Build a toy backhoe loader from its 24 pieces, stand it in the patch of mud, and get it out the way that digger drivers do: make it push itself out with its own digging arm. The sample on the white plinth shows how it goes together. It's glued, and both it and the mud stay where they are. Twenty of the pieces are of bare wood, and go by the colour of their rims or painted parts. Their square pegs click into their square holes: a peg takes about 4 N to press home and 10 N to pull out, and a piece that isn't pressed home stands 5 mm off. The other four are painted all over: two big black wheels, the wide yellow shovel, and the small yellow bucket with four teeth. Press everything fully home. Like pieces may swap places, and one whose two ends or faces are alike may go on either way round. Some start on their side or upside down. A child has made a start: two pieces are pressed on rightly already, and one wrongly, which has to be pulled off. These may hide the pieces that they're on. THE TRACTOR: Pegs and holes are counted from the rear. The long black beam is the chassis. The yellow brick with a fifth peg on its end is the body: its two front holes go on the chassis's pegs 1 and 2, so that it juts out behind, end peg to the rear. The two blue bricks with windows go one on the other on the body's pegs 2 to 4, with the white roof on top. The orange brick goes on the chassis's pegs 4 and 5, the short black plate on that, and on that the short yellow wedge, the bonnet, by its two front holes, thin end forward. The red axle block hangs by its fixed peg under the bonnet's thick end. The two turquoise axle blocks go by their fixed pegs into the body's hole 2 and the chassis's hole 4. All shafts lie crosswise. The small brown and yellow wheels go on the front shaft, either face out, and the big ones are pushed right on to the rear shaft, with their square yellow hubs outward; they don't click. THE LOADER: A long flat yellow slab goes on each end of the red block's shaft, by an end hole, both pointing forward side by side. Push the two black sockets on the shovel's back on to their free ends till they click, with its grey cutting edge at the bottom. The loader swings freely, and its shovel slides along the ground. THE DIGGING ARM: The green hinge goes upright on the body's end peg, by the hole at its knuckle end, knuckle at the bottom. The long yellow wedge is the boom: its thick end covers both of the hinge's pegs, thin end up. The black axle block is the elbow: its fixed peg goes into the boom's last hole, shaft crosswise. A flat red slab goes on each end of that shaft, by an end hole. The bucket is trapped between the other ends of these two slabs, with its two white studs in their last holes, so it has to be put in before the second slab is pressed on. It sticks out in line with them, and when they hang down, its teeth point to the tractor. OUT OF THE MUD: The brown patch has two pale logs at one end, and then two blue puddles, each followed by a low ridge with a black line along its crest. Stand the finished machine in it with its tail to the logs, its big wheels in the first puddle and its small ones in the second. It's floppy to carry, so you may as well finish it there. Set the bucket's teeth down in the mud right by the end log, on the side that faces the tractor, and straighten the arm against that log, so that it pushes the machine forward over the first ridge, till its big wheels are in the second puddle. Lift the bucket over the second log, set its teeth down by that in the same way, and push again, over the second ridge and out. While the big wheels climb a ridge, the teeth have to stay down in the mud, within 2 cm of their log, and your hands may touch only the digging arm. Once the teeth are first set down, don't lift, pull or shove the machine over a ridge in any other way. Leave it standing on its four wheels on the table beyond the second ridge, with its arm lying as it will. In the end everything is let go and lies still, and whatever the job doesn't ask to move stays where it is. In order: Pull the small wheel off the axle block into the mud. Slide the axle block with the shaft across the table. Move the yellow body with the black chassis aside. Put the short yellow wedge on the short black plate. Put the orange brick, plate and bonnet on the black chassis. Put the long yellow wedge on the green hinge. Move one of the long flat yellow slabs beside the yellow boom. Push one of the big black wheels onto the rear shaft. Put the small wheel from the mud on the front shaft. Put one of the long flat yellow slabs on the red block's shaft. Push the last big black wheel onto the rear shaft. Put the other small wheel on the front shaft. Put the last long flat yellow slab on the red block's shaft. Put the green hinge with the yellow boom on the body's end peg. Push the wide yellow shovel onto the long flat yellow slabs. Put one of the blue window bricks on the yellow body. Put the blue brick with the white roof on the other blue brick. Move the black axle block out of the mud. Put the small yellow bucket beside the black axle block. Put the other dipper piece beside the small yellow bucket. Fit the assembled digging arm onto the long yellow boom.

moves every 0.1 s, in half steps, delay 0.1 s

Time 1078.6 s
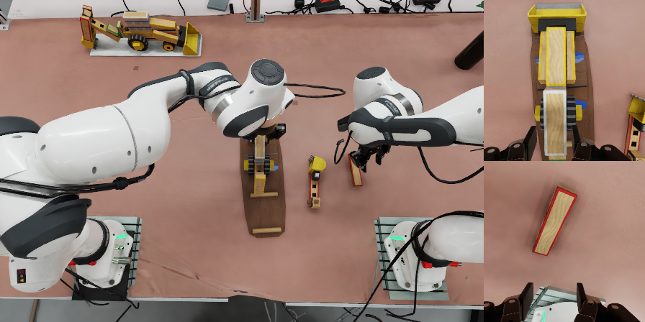C572 R603739319526585455592493539054e629597274 L510716334500600499600500498044e416607273

R468526528502556514500
R470528526502548512500
R472526524502540512500
R474518520502530510500
